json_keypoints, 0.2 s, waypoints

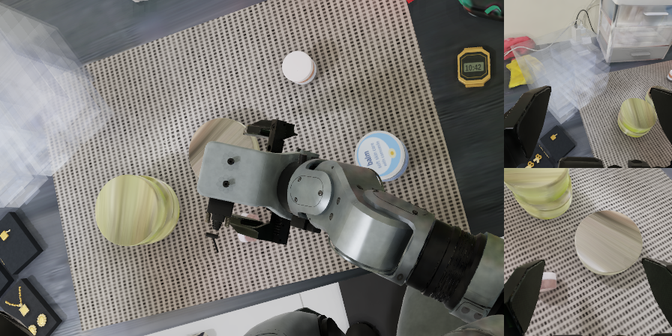R 206 9 59, 35 68 -64, 88 -47 -2, 81. L 152 283 225, 90 -34 -27, -35 -94 3, 82. Camera 90 -226 771, 16 30 -94, -24 -91 -33
{"right": {"points": [163.6, -73.2, 135.6, 161.2, 32.5, 59.6, 250.3, -14.9, 57.9]}, "left": {"points": [43.8, 324.1, 256.9, 134.3, 235.5, 226.0, 169.6, 330.9, 223.3]}}

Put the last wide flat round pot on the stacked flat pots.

{"right": {"points": [171.6, -72.8, 132.5, 170.0, 32.8, 56.2, 259.3, -16.1, 54.5]}, "left": {"points": [43.8, 324.0, 257.0, 134.3, 235.3, 226.1, 169.6, 330.8, 223.4]}}
